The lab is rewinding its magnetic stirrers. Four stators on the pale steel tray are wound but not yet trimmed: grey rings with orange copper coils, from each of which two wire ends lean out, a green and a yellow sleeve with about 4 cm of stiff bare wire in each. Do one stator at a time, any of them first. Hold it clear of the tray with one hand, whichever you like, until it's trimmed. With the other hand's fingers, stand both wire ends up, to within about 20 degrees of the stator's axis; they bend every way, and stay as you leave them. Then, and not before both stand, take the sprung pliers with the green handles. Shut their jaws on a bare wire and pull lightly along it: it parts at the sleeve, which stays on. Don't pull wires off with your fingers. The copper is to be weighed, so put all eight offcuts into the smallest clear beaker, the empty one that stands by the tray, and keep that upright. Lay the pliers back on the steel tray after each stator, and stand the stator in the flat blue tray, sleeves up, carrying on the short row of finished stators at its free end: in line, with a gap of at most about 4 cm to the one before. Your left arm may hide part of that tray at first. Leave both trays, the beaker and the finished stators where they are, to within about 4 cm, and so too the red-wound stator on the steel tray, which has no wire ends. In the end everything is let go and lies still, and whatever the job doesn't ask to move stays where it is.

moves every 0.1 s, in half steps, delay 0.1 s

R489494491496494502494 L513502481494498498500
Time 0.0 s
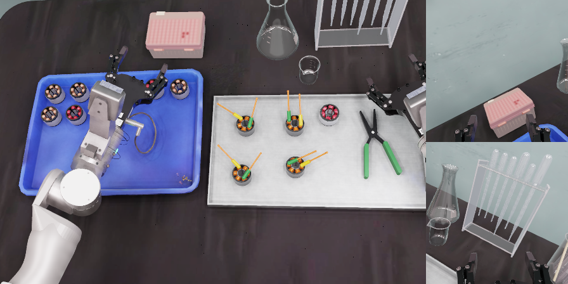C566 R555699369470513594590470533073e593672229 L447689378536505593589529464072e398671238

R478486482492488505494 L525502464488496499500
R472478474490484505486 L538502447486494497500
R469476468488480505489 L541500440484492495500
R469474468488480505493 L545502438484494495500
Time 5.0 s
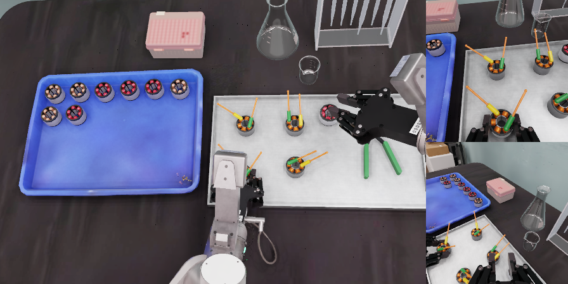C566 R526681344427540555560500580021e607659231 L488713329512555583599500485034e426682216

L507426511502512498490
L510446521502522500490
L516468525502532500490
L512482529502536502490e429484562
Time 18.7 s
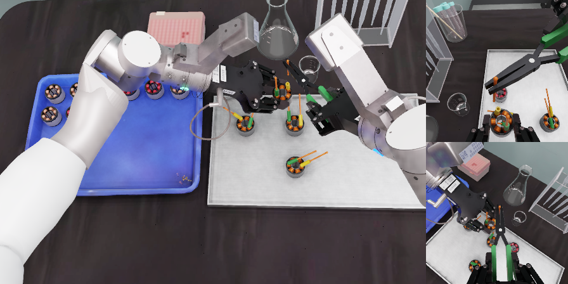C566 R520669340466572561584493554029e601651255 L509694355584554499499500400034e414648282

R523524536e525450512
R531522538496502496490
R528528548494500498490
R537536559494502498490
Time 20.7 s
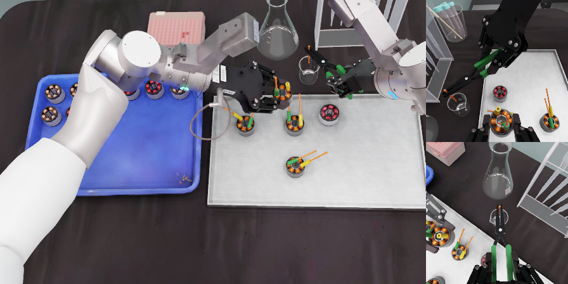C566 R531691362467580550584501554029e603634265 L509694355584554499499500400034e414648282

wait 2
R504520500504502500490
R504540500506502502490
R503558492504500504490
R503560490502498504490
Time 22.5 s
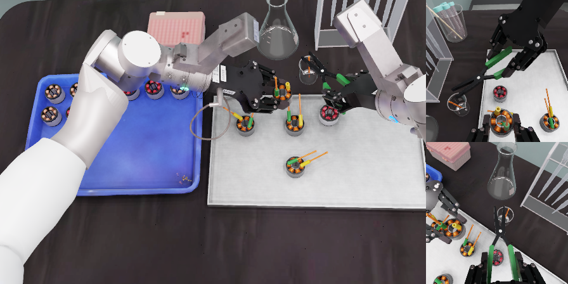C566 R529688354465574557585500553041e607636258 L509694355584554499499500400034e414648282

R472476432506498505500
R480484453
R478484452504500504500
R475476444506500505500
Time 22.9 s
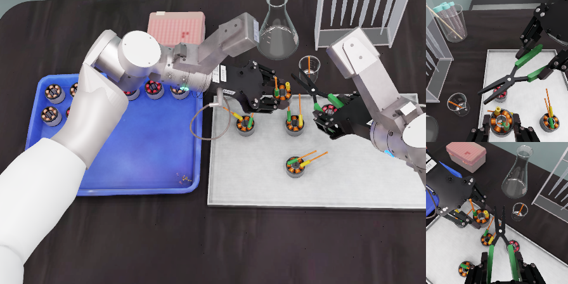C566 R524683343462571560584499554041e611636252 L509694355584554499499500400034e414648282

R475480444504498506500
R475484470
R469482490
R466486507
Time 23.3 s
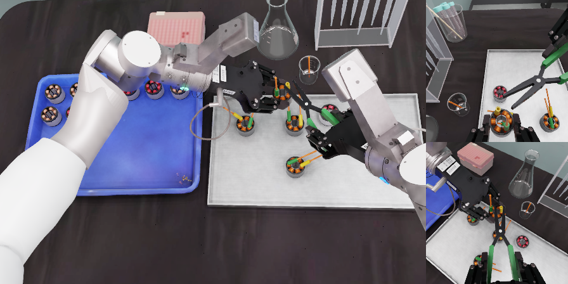C566 R520680335461568562585500553041e613636250 L509694355584554499499500400034e414648282

R473490518e480518522
R487496515502500502490e487514511
R493500507
R498502500
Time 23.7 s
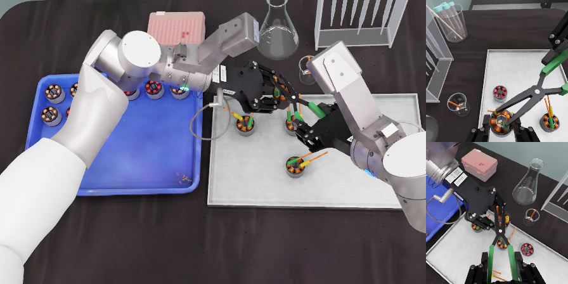C566 R516678337460567562584500554039e610638253 L509694355584554499499500400034e414648282

R498502498500500500462
R498502498500500500463
R498502498500500500470
R500502500500500500471
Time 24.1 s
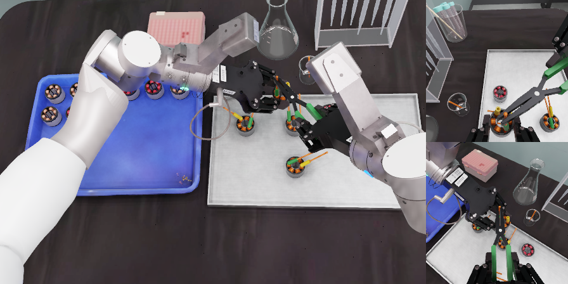C566 R515678337460567563584500554029e610639253 L509694355584554499499500400034e414648282

R500500500500500500471
R500500500500500500471
R500486500
R500474500
R498462502
R498454506
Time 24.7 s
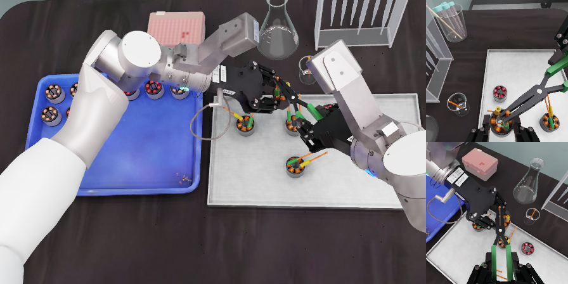C566 R516676337460568562584500554029e610638253 L509694355584554499499500400034e414648282

R503458512502500500490
R507466517
R519492537498500498490
R530516552496500498490
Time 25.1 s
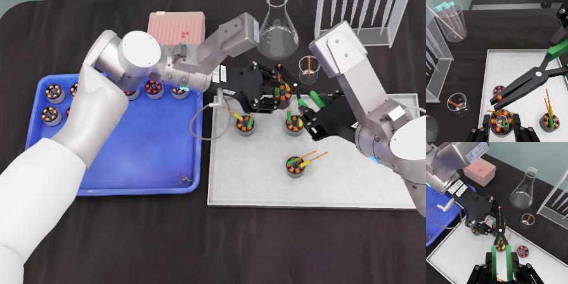C566 R517670339461568562584500554029e610636255 L509694355584554499499500400034e414648282

R528518544
R527522540498500498490
R528526548496498496490
R539532557496502496490
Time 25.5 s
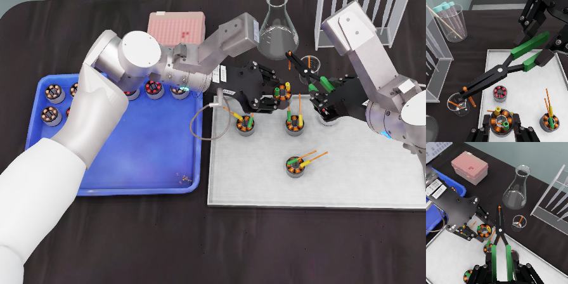C566 R522675348461570559584500554029e609636256 L509694355584554499499500400034e414648282

R523516536
R519520531496500498490
R517524535496498498490e491488519
R523526536496502496490
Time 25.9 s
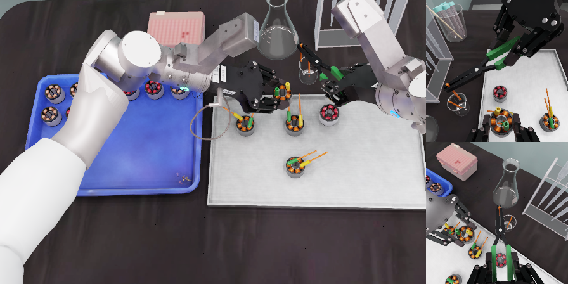C566 R527681356462573557584501554029e607635258 L509694355584554499499500400034e414648282

R519518531
R510512523
R507514513498500498490
R503514508
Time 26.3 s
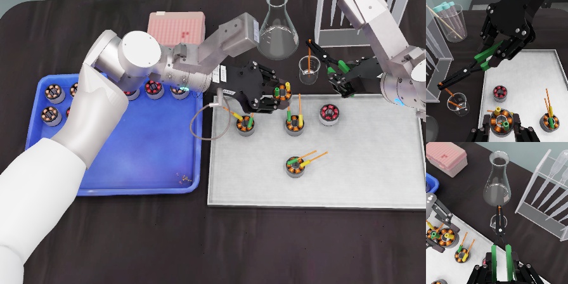C566 R531686361464575556584500554029e606634261 L509694355584554499499500400034e414648282

R498510506498500498490
R498510504
R498510504498498498490
R500512504
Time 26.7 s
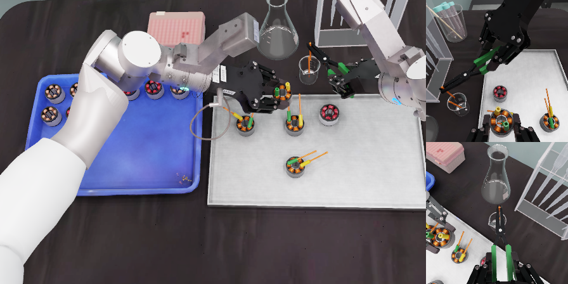C566 R531689362465576555584500554029e605635262 L509694355584554499499500400034e414648282

R500510504
R500502504
hold
hold
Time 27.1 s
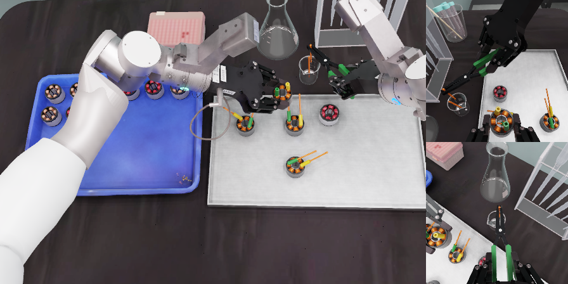C566 R532691362466577554584499554029e604635263 L509694355584554499499500400034e414648282

hold
R498518500
R498538500502500502490
R500552496502500504490
R502554494
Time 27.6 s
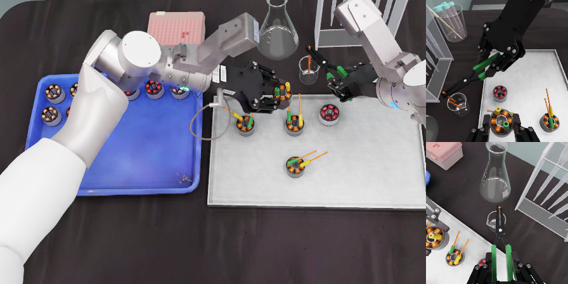C566 R531695363465575556584499554029e604636262 L509694355584554499499500400034e414648282

R504534496500502502514
R502514498500502500509
R500500500500500500506
hold
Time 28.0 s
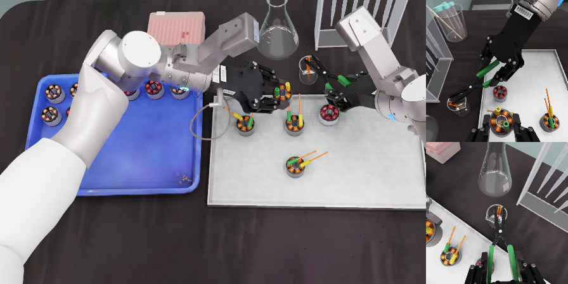C566 R532701362464575556584500554041e604638261 L509694355584554499499500400034e414648282

hold
hold
R500490498500500500506 L486502501500492500490
R502482496500502500500 L472502504500484502490
R504474498 L448504504500474500490
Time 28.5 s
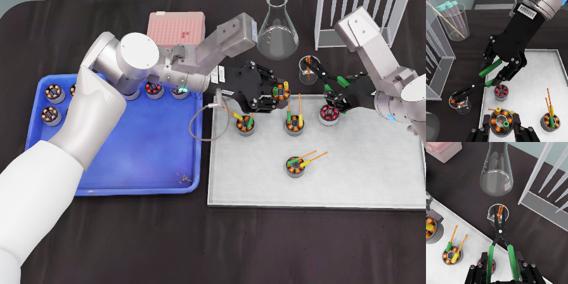C566 R532700362464575556584500554042e604638261 L507694355584555503503500400034e412648280

R504474498502502502500 L436500503500468498490
R507482491504506502500 L426504502500464500490e425512440
R511492485502510502500 L428504502500462500490
R512502475500510502500 L428506500500462500490
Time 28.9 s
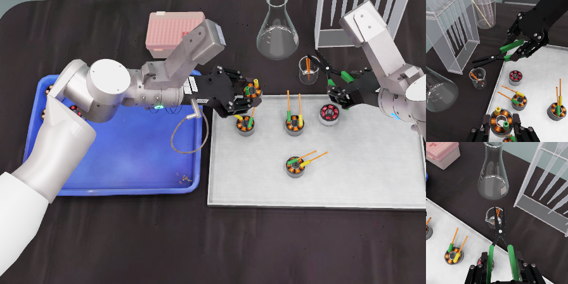C566 R533696361466574558586500551042e606638259 L494694358581554523528500404034e399651271

R512504475502510502500 L428506500500462500490
R514506473502512502500 L428504500500464500490
R516508469502514502500 L428504500500464500490
R517510465504516504500 L428504502498462500490
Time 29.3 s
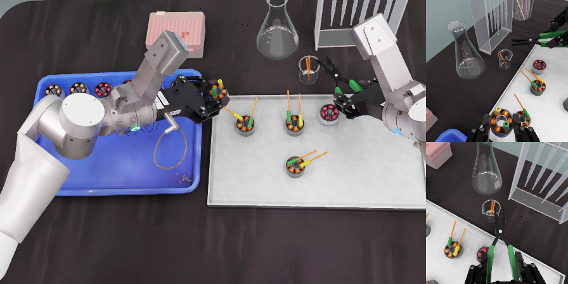C566 R536696356471572563590499543042e609639255 L479695359571554545553500415034e389654259

R517512463504516504500 L428504502498462500490
R519516460502516502500 L428502502500462500490
R517514463502516502500 L428504502500462500490
R517514463502516502500 L428506502500462500490
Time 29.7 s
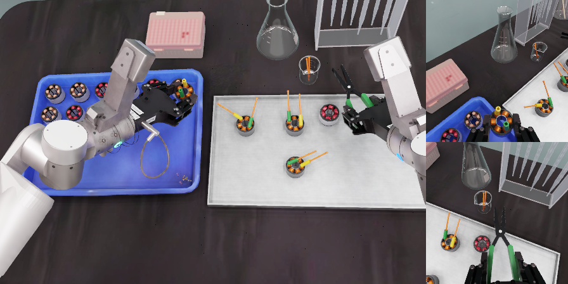C566 R540697350478569569595499531042e611640249 L464695361555554563575500434034e385655249

R517514463502516502500 L428506502500462500490
R517516465502516502500 L428506502498462500490
R517516465504516502500 L430504502498462500490
R515522467502514502500 L432502503500462498490
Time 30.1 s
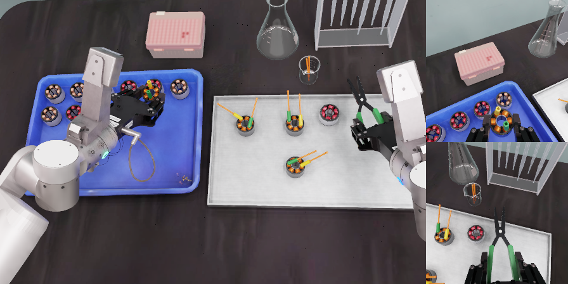C566 R543699344486566573598500519042e613642244 L448696362535555576591501458034e384658241

R514528469502512500500 L432502503500462498490
R514530473502512500500e498520480 L430504502500462498490
R512530471502510500500 L430502504500462500490
R506550477500508502500 L432506503500464500490
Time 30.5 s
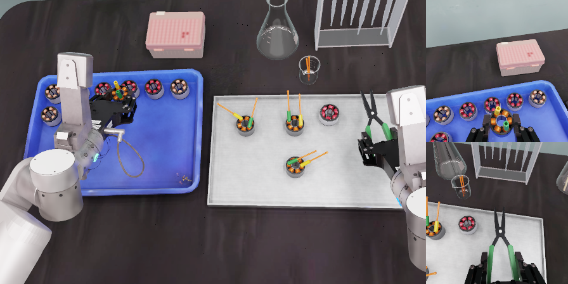C566 R547703339493564576599499510042e613644241 L433696363512555583599501485034e388663237

R503570484500506502500 L434506505500464498490
R501552488 L460506503500478498490
R499534490 L476528502500486498490
R498524498 L470554500500484500490
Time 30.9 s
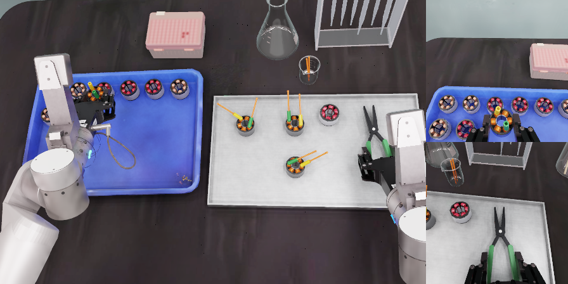C566 R548712336495564577600500506042e612648239 L422697364496554584600500505034e392667236

R500522498 L478546498498488500490
R498510498498500500517 L494550496
R500502498498500500517 L498562500
R500502498500500500509 L502552496
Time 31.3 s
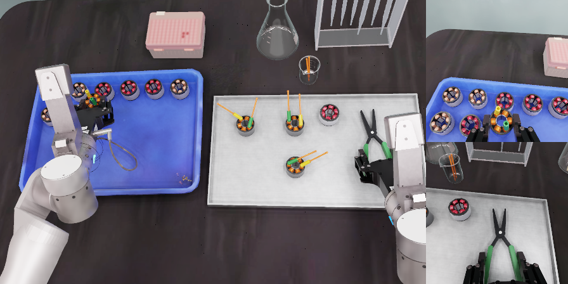C566 R547715336495564577600500507053e611649239 L418706365490554584599500512034e395669235

L502536494
L500526500
L502522498500500500514
L502510498500500500507
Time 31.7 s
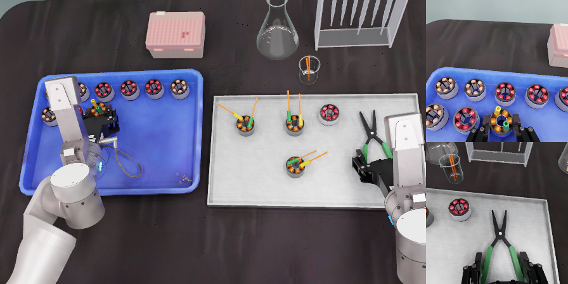C566 R547715336495564577600500506057e611649239 L418714365490554583599500512034e396670234

L502502500500500500505
hold
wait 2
R500476498 L502490498
R500452496 L500476500
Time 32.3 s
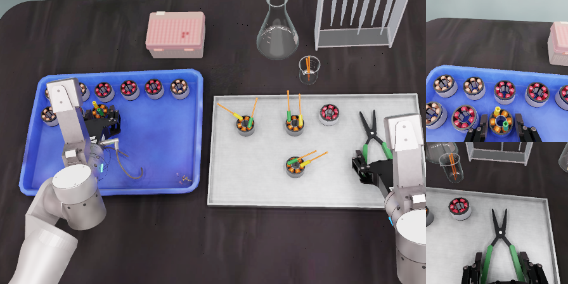C566 R547715336495564577600500506057e612648239 L419714364490554583599500512041e396670234

R498424502502496500500 L500454500
R500412504504492500500 L498440500
R501428510510486501494 L509430493
R499456514512480503494 L519428486502502500500
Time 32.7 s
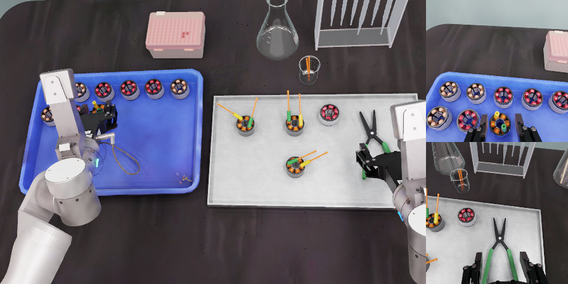C566 R547702335491563577599500511056e615643237 L419706364490555583599500512041e395670234

R503476512510482501500 L523440484
R503478512510482501493 L538466479500510500500
R501480514512478501494 L558486471500518500500
R505480516512478501500 L564496469500520500500
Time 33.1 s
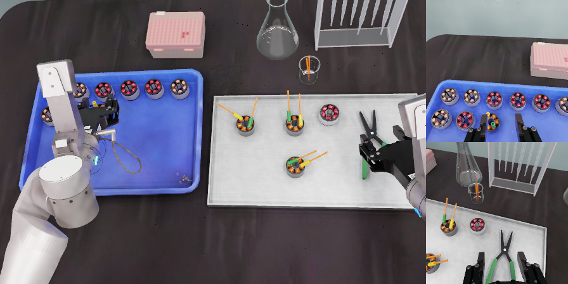C566 R545696337478556579596501526049e618637234 L426696360494554584600500507041e394669233

R507484513510480501493 L564502469500518500504
R505482514510480503493 L566504469500520500500e499502486
R505482514508480503495 L570504466500520500500
R507488511506488502500 L548504476498514500500
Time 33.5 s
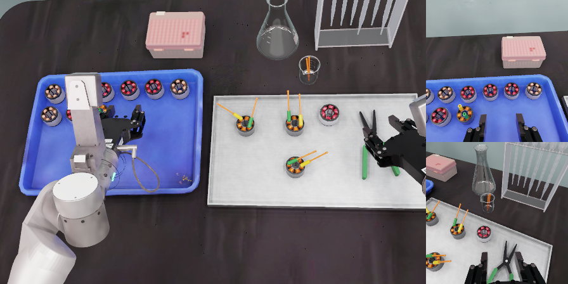C566 R545693339463550579591501542041e620633231 L438696354506554584600500493044e393669231

R507486513508488501494 L552504476498516500500
R499482512508480503494 L560502471500518500500
R505482516510480505500 L570502466500520500500
R507484513508488503500 L548504476500514500500
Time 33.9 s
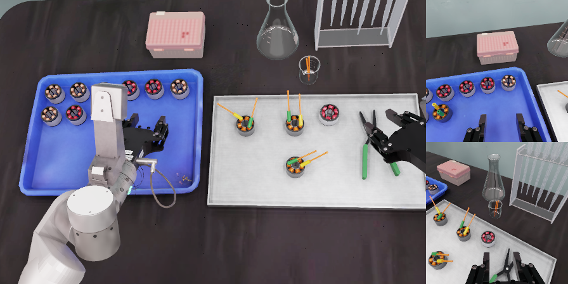C566 R544690341452545576585501553035e621631230 L450696349515555582598500482044e393669230

R505486512506488504493 L548502476500514500506
R499480512508480505493 L560502471500518500506
R503480518510480505500 L572502466500522500500
R503484516506486504500 L548502478500516500500
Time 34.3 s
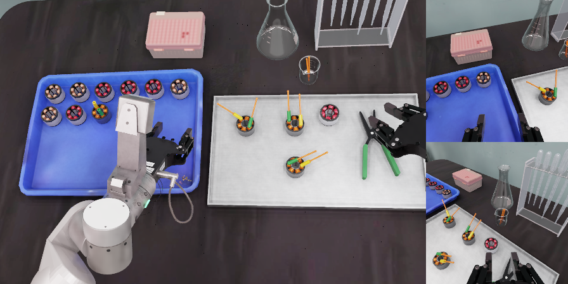C566 R544688342441539571577501563029e621631230 L461697343525555580595500470049e393669230

R501484514506486504494 L548500478500514500500
R497480514509482507494 L558500473500516500500
R499480516509480507500 L572502468500522498500
R501486514506488504500 L548500478500516500500
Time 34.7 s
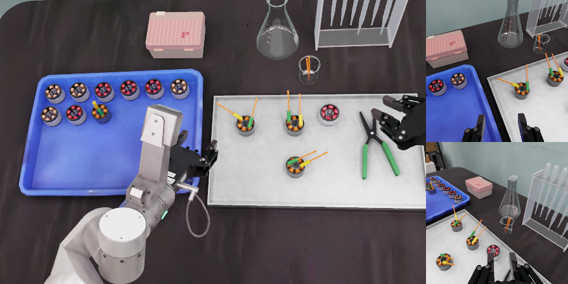C566 R544685344431533564568501573024e620632232 L473698338534555576591500459049e393669231

R501486512504492504500 L548500478500514500505
R497488508504490504500 L560500473500516500505
R499486510504490504500 L572500466500520500500
R499488508504492504500 L550498478500516500500
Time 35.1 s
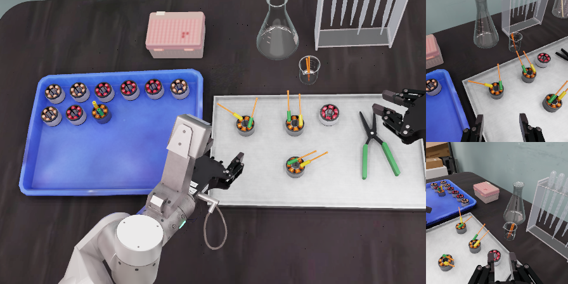C566 R544684345425529560562500578023e619634234 L484698333543555572586500449053e394669233

R501490508 L548500478500514500500
R500494504 L550500478502514500500
R498494504 L552502476500516498500
R498494502 L541502483500512500500
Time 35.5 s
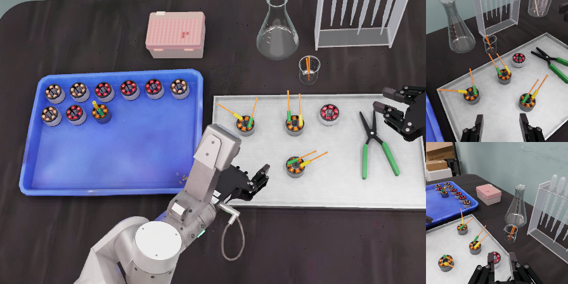C566 R544683346424528558561500580023e619635235 L494699328550555567580500440054e396670236

R498494502 L529500488500508500500
R500496502 L525500488500508500500
L521502490500506500500
L517502493500506500500
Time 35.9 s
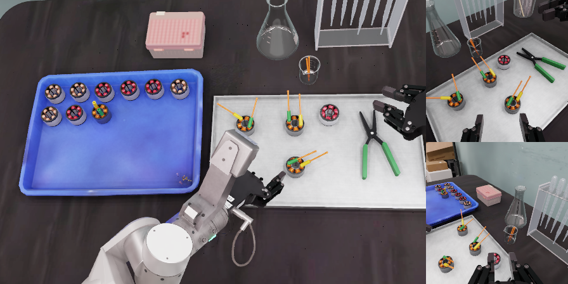C566 R544682346424528558561500580023e619635235 L500699326554554564576500435054e398671238

L515500493
L514500495500504500500
L515500493
L514500495500504500500
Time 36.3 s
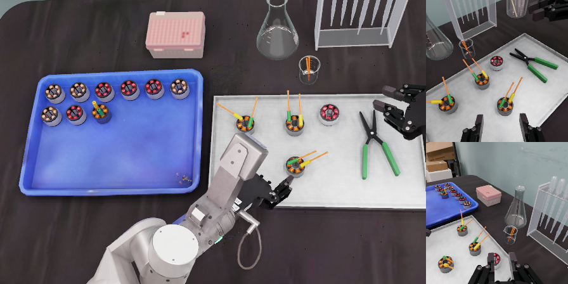C566 R544682346423528558561500580023e619635235 L503699324556555562574500433054e399671239

L510500495
hold
hold
hold
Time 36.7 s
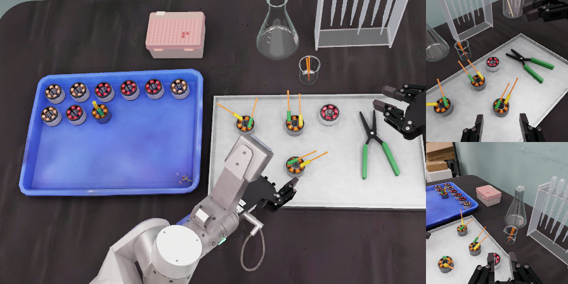C566 R544682346423528558561500580023e619635235 L505699323557554561573500432054e399671239

hold
L507522509
L515546517
L522562522
L526562524
L524552522
